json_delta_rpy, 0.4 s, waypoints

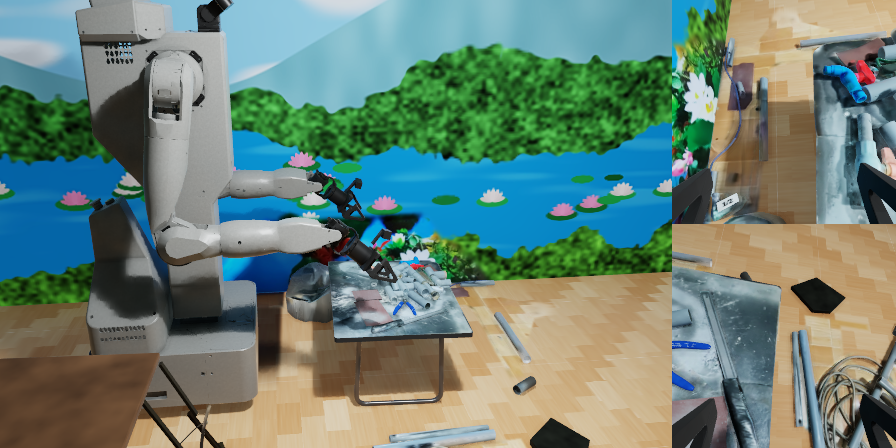R 587 -290 193, 77 -10 -63, 2 -98 19, 89. L 591 279 192, 78 6 -62, -4 -99 -15, 89. Base. Camera 241 -1853 936, 11 93 -34, 99 -12 0

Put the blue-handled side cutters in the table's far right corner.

{"right": {"rotation": {"roll": 0.0, "pitch": -0.1, "yaw": 0.0}}, "base": {"forward": 18.8, "left": -2.0, "turn_left": 1.0}}
